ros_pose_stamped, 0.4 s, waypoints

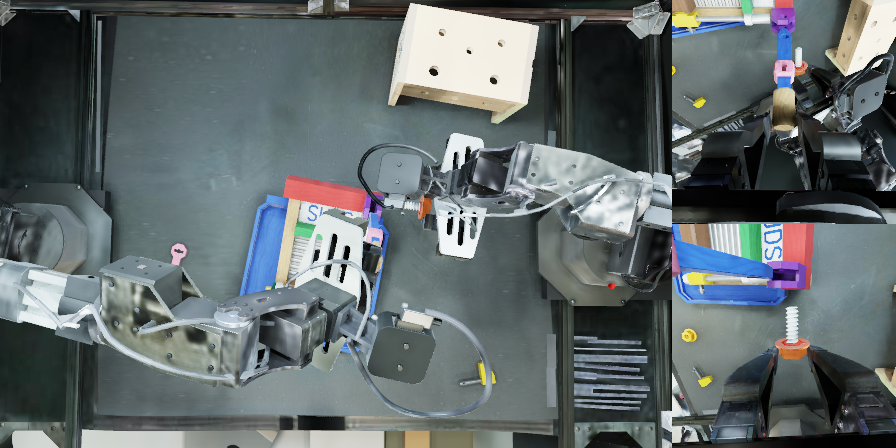R 52 -145 191, -8 24 -97, 98 -14 -12, 26. L -21 -52 335, 23 -55 -81, 91 -18 38, 22. Camera -4 -1 859, 5 -2 -100, 1 -100 2
right_pose: {position: {x: 0.0522, y: -0.1452, z: 0.1906}, orientation: {x: -0.755, y: -0.643, z: -0.048, w: 0.119}}
right_gripper: {position: 0.0262}
left_pose: {position: {x: -0.0205, y: -0.0519, z: 0.3349}, orientation: {x: 0.763, y: 0.566, z: -0.075, w: 0.302}}
left_gripper: {position: 0.0220}

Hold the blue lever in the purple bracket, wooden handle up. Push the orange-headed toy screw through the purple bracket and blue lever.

right_pose: {position: {x: 0.0385, y: -0.1463, z: 0.1720}, orientation: {x: -0.765, y: -0.629, z: -0.051, w: 0.127}}
right_gripper: {position: 0.0000}
left_pose: {position: {x: -0.0205, y: -0.0519, z: 0.3350}, orientation: {x: 0.763, y: 0.566, z: -0.075, w: 0.302}}
left_gripper: {position: 0.0000}
